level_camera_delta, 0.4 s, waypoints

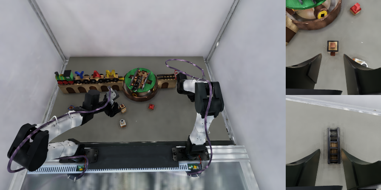R 378 859 556, 85 49 20, 22 0 -97, 51. L -141 809 440, 70 51 50, 58 -1 -81, 51. Camera 902, 1 84 54, 100 -2 0

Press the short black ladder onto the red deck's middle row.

R505514494497500502499 L500500500500500500501
